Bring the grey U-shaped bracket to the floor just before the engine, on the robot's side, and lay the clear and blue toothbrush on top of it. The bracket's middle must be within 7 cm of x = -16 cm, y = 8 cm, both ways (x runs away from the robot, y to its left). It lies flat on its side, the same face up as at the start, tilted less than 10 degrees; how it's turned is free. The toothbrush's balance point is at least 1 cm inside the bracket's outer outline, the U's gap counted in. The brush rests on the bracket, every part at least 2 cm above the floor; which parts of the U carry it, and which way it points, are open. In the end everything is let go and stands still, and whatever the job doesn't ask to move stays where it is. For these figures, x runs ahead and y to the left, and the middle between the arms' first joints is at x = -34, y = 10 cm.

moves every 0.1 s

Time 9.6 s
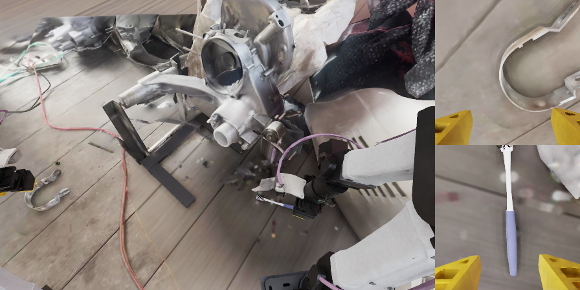C558 R566661301493600505533498594044 L364663308499600499598501520063

R497501495496499501500
R497501495496499501500
R497500494496499501500
R497500494497499501500
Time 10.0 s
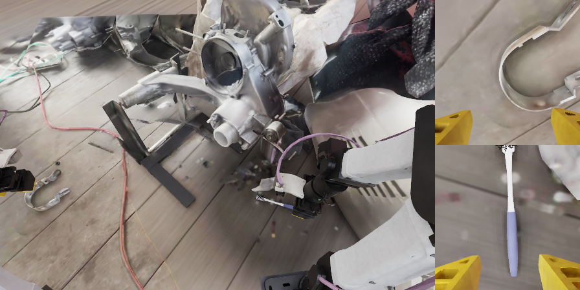C558 R565661301493600503533499594044 L364663308499600498598501520063

R498500495
R498500496
R498500497
R498500497
R498511499 L497508501
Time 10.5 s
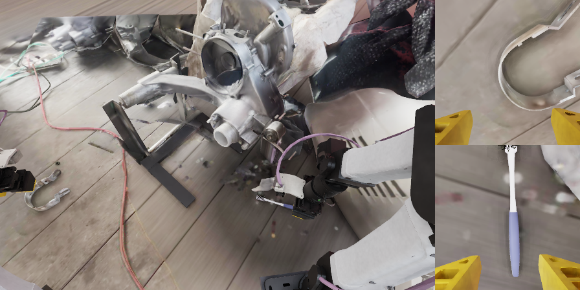C558 R565661300492600503533500594044 L365664308500600498598501520063

R498522501499498500500 L493517503500501500500
R498531504 L492526504
R500529509 L492529503501502500500
R502522513504498499500 L493524503
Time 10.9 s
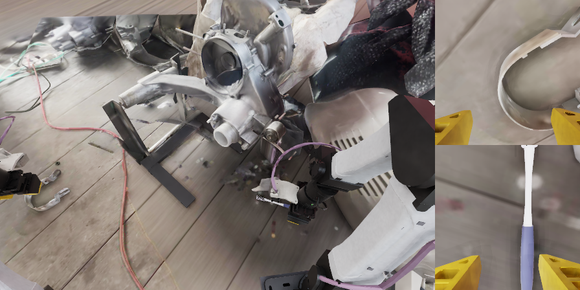C558 R564670298491600497531505595044 L364672308502600496598499519063

R503516515505499499500 L492518504502501502500
R502512512505499499500 L491514505503501503500
R501510508503499499500 L491512505503501503500
R500508505 L492511503503501502500
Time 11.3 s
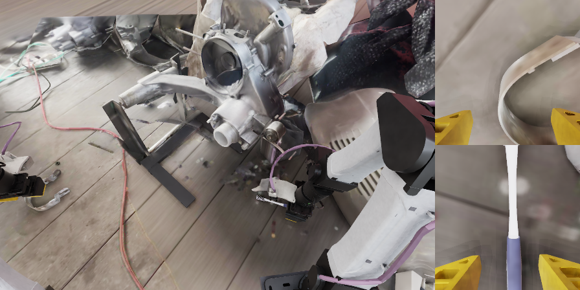C558 R565674301492600500531502595044 L364677308501600497598499518063

R500506504 L493508502
R500504503 L494507502
R500502501 L494507502
L494509502
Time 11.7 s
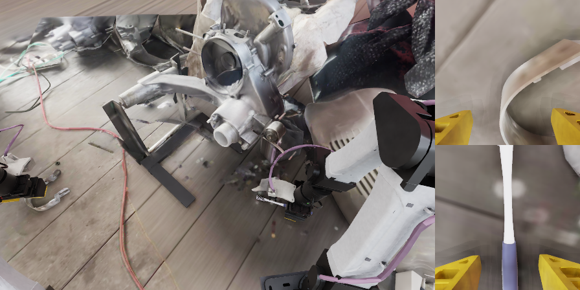C558 R565675302492600501531501595044 L363679309501600497598500517063

L495509502
L495506501
L495502502
L495500502
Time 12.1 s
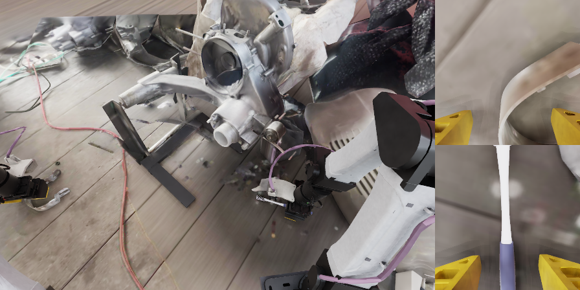C558 R565675302493600502531501595044 L363681309501600497598500517063

R499501498 L495500502
R499501498 L495500501
R500501497 L496500501
R500501497 L496500501
R500500497 L496500501
R500500497 L496500501
R500500497 L496500501
R500500497 L496500501
R500500497 L496500501
R500500498 L497500501
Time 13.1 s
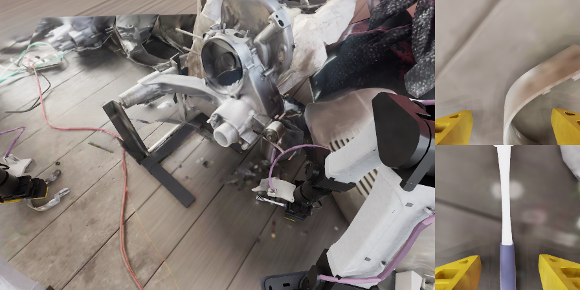C558 R565675302493600502531501595044 L362681309500600498598500518063

L498500501
hold
hold
hold
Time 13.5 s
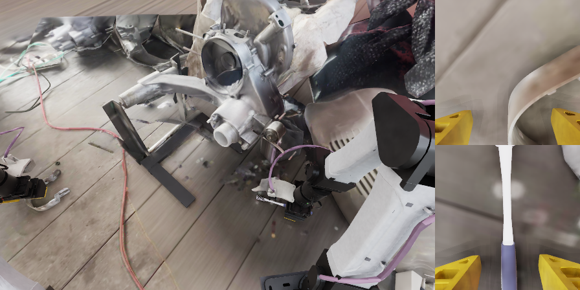C558 R565675302493600501531501595044 L362681309500600498598501518063

R500500499500500501462 L501500501500500500460
R500500499500500501462 L501500500500500500460
R500500499500500500482 L501500500500500500460
L501500500500500500476
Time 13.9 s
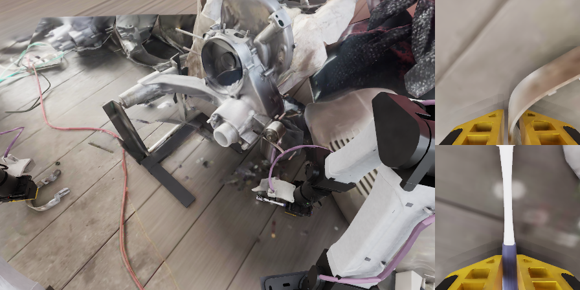C558 R565675302493600501530501595010 L362681309499600498598501518009

L501500500500500499488
L502500500500499499494
L502500500500499499494
L502500500500499499494
R500492494 L509488498
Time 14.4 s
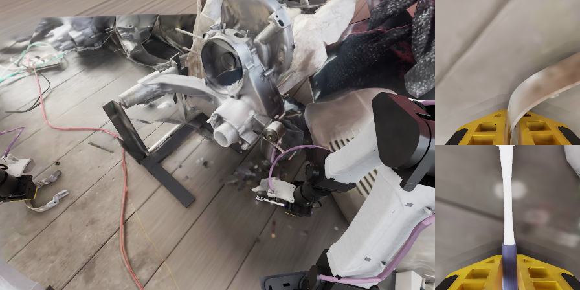C558 R564675302493600501530501595010 L361681309499600499598501517006

R499484488 L516476496
R495477484500505501490 L526466494
R492472488501508500490 L530456495
R490473491501511500490 L527449502502498502494
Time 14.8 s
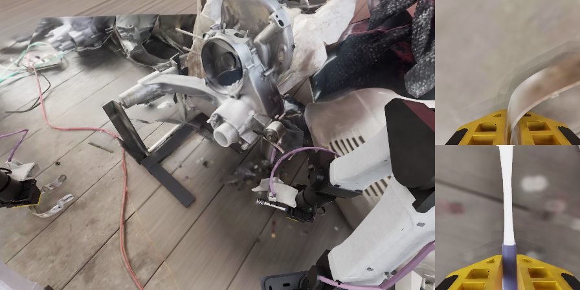C558 R563669297493600502533500594010 L369677304503600495598498518006

R486477490500513500490 L529451505503497503494
R483480488499513501490 L534459501503496503494
R483481488499514501490 L540467496502495502494
R488485492499512501504 L528476498502496502494
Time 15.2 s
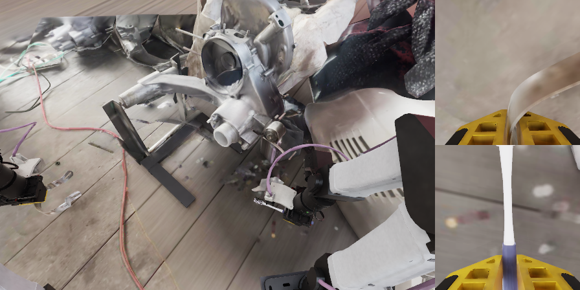C558 R558664294493600503541500591010 L381667302502600495598499519006

R490487495499511500490 L527480500503495502494
R491489495499510500500 L528483500504495503494
R489488494499510500490 L538484496503495503494
R492490496500508500490 L529484501504496503494
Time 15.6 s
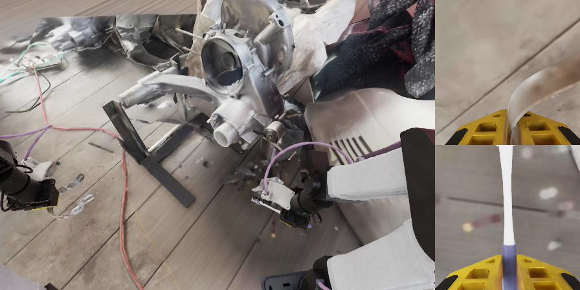C558 R556661292493600503548501588010 L392666299503600494598499521006

R496493499500506500490 L528486503504496503494
R499496500500505500490 L528487502505495504494
R499497501500503500490 L537488497504494503494
R499497502 L529488500504495503494
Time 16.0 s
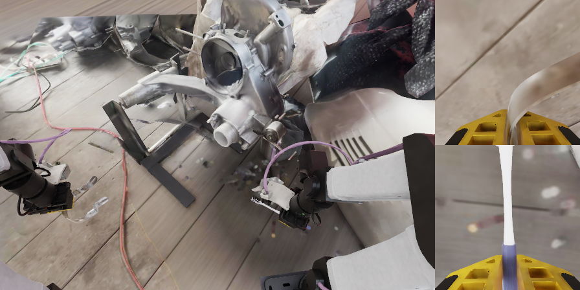C558 R555660291493600502550501586010 L403665296502600494597499523006

R499497502 L529489502504495503494
R499497502 L529490501505494503494
R499497502 L537490496504494502494
R499497502501502500504 L529490498504495502494
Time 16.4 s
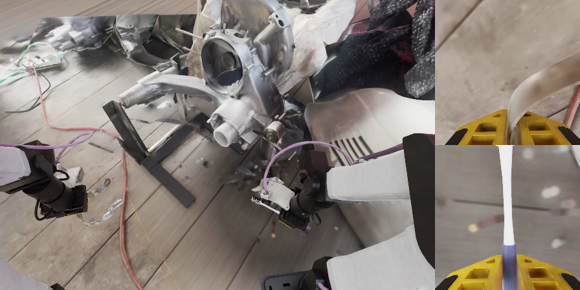C558 R555660291493600502551501586010 L414664294501600495597500525006

R499497502 L529491500504494502494
R499497503501502500490 L532492500505493502494
R500497503 L539492496504493502494
R500497503 L531492498503495502494
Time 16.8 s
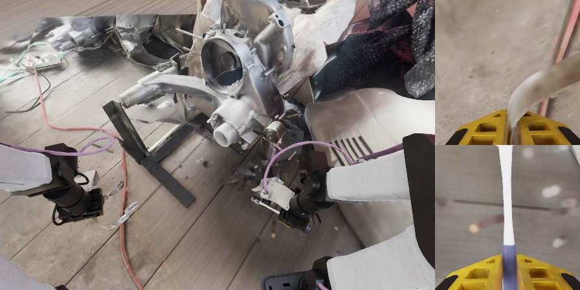C558 R555660291493600502551502586010 L425664291501600495596501526006

R500497503501501500504 L529492498504494501494
R500497503 L531493498504492501494
R500497503501501500490 L539493494504492501494
R500497504 L532493496503494501494
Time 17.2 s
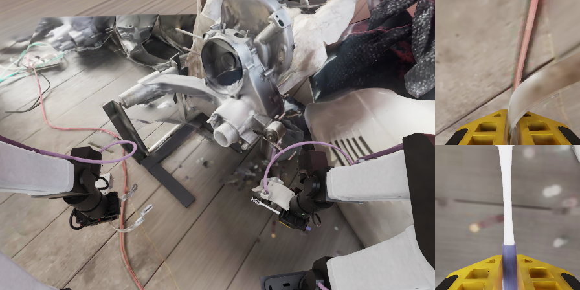C558 R555660291493600502551502586010 L436663289500600495596501528006

R500497504502501500504 L531494496503493501494
R500497504 L532494496504492501494
R500497504502501500490 L539494493504492501494
R500497504 L530494494503493501494
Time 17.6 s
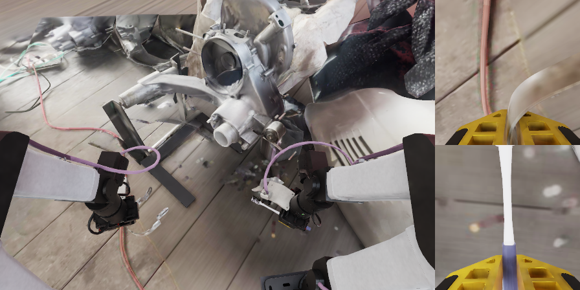C558 R555660291493600502551502586010 L448663287500600496596501529006

R500497504502501500504 L529494496503491501494
R500498503 L531494496503491501494
R499499502501500500490 L539494493503492501494
L530495494503493501494
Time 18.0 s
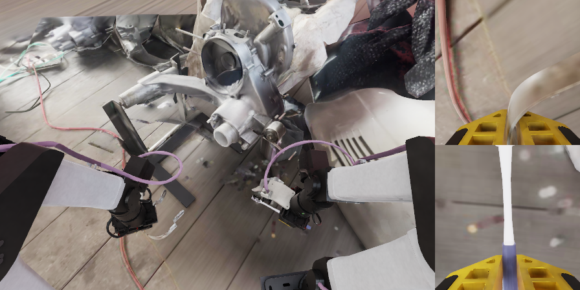C558 R555659292494600503552501585010 L459663284500600496595501532006

R500500501500500500504 L529495494503491500494
R499500501 L531495494503490500494
R499500500500500500490 L540495492503492500494
R500500501 L531494496503493500494
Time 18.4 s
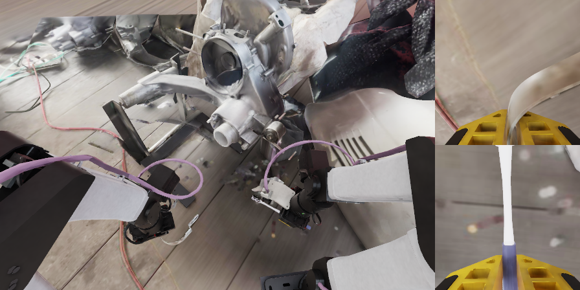C558 R555659292494600503552501585010 L470663281500600497594501534006

R500500500500500500504 L531497498503492500494
R499500501500500500490 L532500496502492501494
R499500501 L539503492501494501494
R500500500500500500504 L529502494501495501495
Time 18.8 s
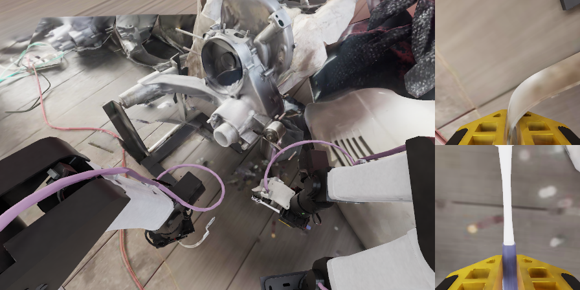C558 R555659292494600503552501585010 L481664279500600498593500536006

R500500501 L520509497501494501494
R500500501500499500490 L513514498501493501495
R500500500 L513518498501495501494
R499500500500499500504 L514515499502497500494
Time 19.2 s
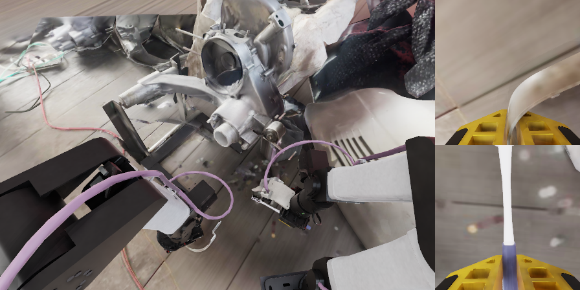C558 R555659292494600503552501585010 L485669276499600495592503539006

R500500500 L514509503504498499495
R500500501500500500490 L511507505504498499495
R500500501 L507507504503498499495
R500500501500499500504 L504508503503498500495
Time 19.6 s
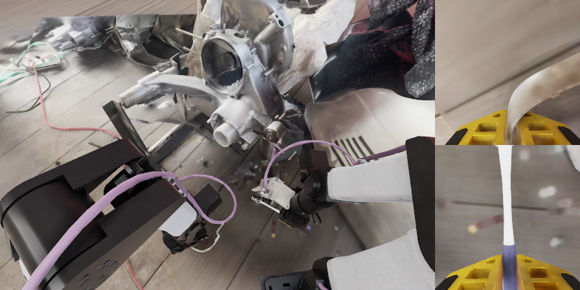C558 R555659292494600503552501585010 L487672277500600497592502540006

R500500500 L502508502
R500500501500499500490 L503507503
R499500500 L503507503
R500500501500499500504 L502505503
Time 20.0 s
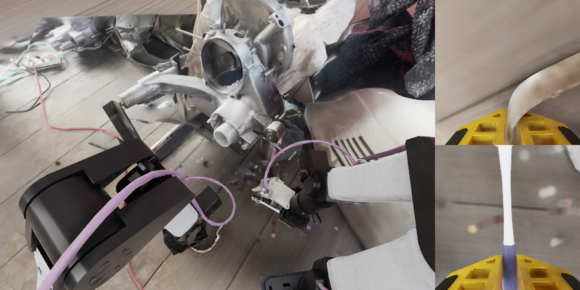C558 R555659292494600503552501585010 L488675277500600497591502541006

R500500500 L502502503
R500500501500499500490 L502499503
R500500500 L502499502
R500500501500499500504 L501499502
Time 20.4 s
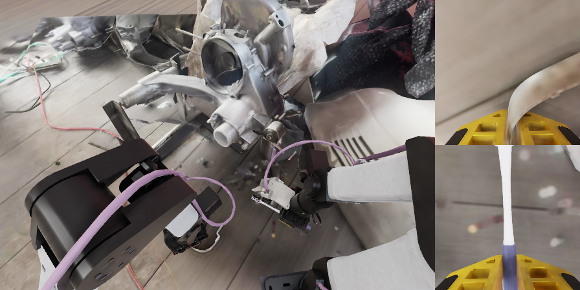C558 R555659292494600503552501585010 L488676277500600497591501541006

R499500501 L501499501
R499500501500499500490
R500500501
R500500501500500500504
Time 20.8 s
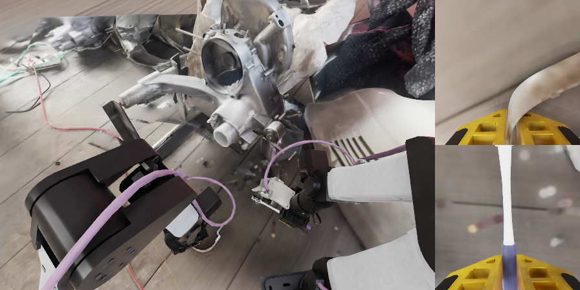C558 R555659292494600503552501585010 L488676277500600497591501541006

R499500501
R499500500500499500490
R500500501 L499499502
R500500500500499500504 L499499502
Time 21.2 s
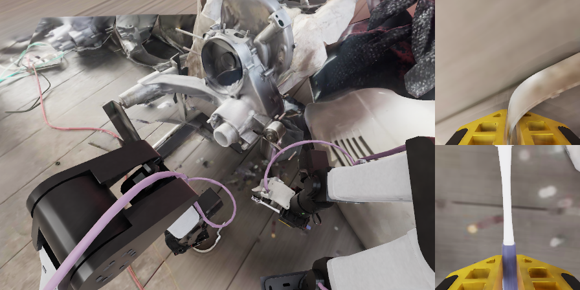C558 R555659292494600503552501585010 L488676277500600498591501541006

L499499501
R500500500500499500490
R500500501
R499500501500499500504 L500499501500500500540
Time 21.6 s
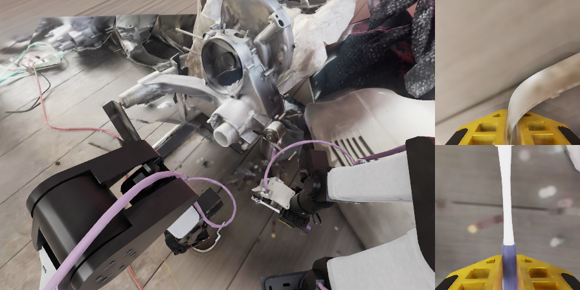C558 R555659292494600503552501585010 L488676277499600499591501541012

L500499501500500500540
R500500501500499500490 L500499501500500500529
R500500500
R500500501500499500504
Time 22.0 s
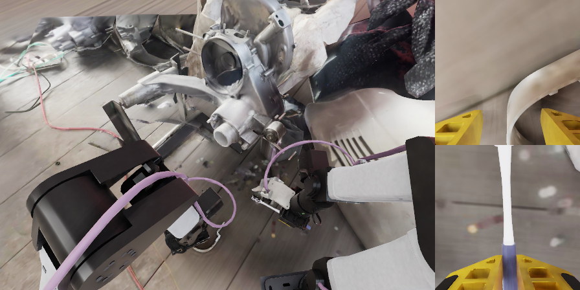C558 R555659292494600503552501585010 L488676277499600499591501541046

R499500501
R500500501500500500490
R500500501
R486499498 L499485499
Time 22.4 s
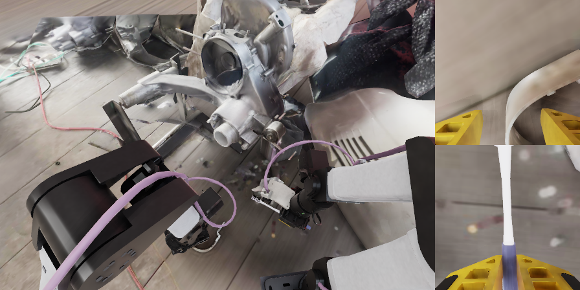C558 R555659292494600503552501585010 L488676277499600499591501541046

R473499495 L499471499
R462499491500500501490 L495459500
R459500490501503501490 L490454499
R460500492501505501490 L483457495
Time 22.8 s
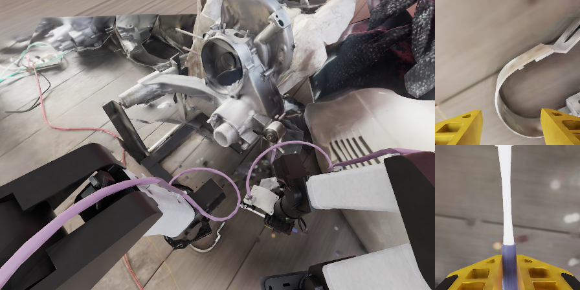C558 R543659288494600502546502589010 L490663280503600502591496542046

R459499495502507501490 L470464491496501504500
R459499497502508502490 L461469490495502505500
R457499498503508502490 L457472489495502505500
R467499502503508502504 L465481489495503504500
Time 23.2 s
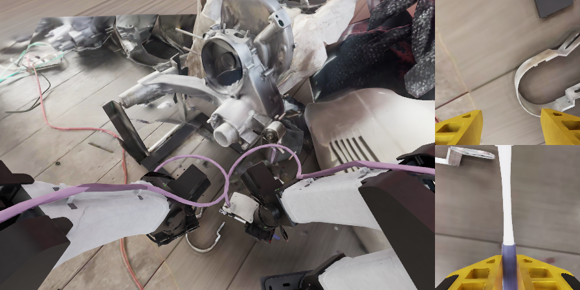C558 R530659283493600502546502589010 L481652281502600502590497544046

R465499504503508502490 L465485489496504503500
R462499503502508501500 L460488490496504503500
R455500500502505501490 L454487491497503503500
R464500501502506502504 L465489492497504502500
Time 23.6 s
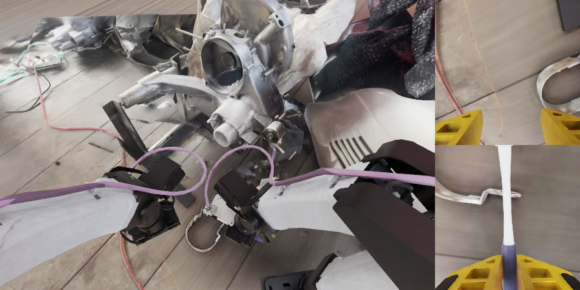C558 R519659282493600503547501588010 L470647281501600501589499546046

R466502500502507501500 L467490493497506501500
R463503499501506501500 L464491493497506501500
R456504497501504501490 L458490492497505501500
R464503500502504502490 L468491491497505501500
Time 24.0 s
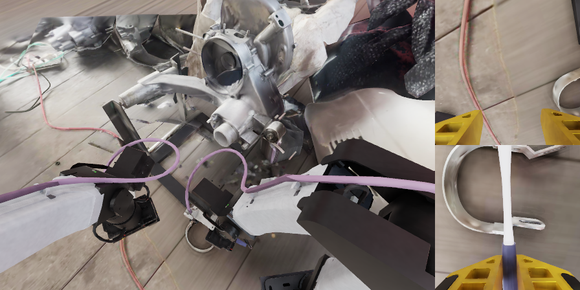C558 R507659280492600503548501588010 L459643282500600501589499546046

R472509501502505501504 L474493491497507501500
R479515501501505501500 L477495491497507501500
R479518502501504501500 L477494493498505500500
R478515504502503502490 L480494494499505500500
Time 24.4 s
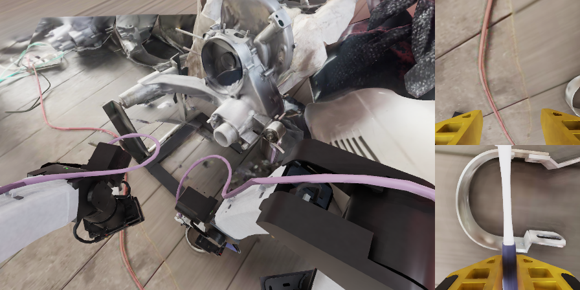C558 R503664278495600502550501586010 L451641281500600500589500545046

R478511506503502503490 L485495494499505500500
R481510506503502503504 L491498494498505500500
R485510506503502503500 L496499495498504500500
R488511505502501502500 L498500496499503500500
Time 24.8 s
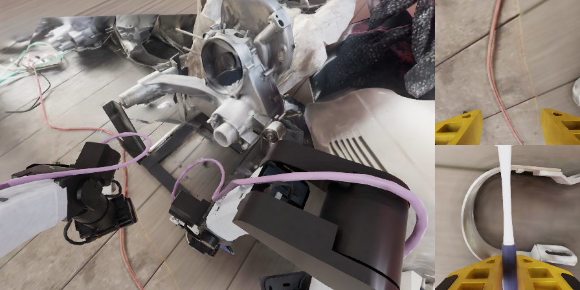C558 R500666278494600503551501586010 L449640280500600499590501543046

R488511505502501502490 L499500497
R488511505502501502490 L499500498
R488509505503501502504 L499500498
R489507505503500502500 L499500498
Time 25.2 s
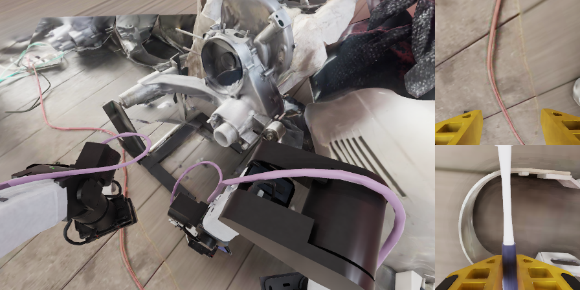C558 R499669278494600503552501586010 L449640280500600499591501542046

R490504506503500502500 L499500498
R491503506502500502490 L499500498
R492503506 L499500498
R492503505502500502504 L499500498
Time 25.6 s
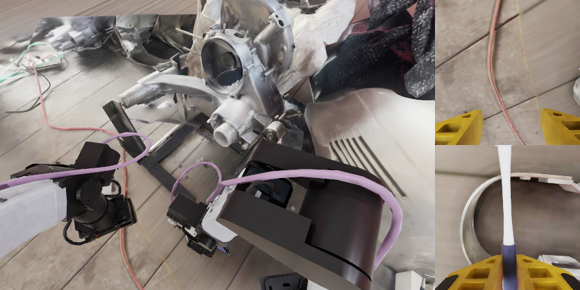C558 R499669278493600503552501586010 L449640280500600499591500541046

R493503505 L499500498
R493503505502500501490 L500501498
R494503505 L500501498
R494503504501500501504
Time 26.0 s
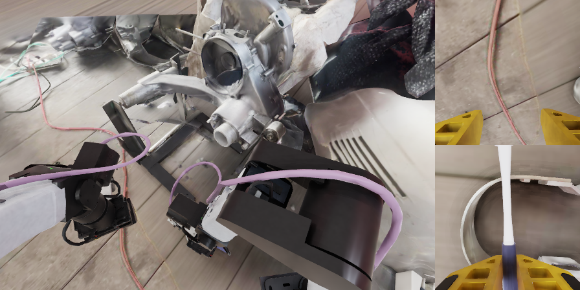C558 R498669278493600504552501586010 L448640280500600499591500541047

R494503504
R494503504501500501490
R494503504
R494503504501500501504
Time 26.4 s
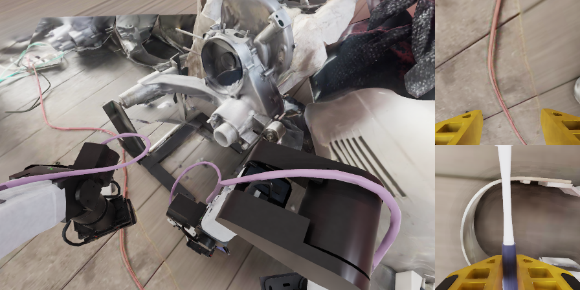C558 R498669278493600504552501586010 L448640280500600499591501541047

R495503504
R496502503501500501490
R498501502
R499501502501500500504
